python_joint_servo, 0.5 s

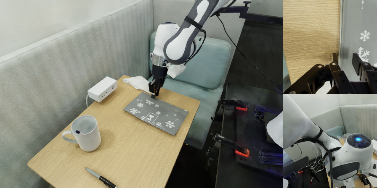R joints -54 47 30 -124 -26 162 2, 493 -133 24, 2 23 -97, 18 96 23, 31. Camera 308 478 604, 29 -68 -67, -92 -39 0
arm.servo_j([-0.941, 0.813, 0.516, -2.164, -0.452, 2.821, 0.034])
arm.gripper.move(0.031)

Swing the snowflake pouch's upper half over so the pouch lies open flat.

arm.servo_j([-0.887, 0.833, 0.461, -2.151, -0.477, 2.875, 0.061])
arm.gripper.move(0.032)
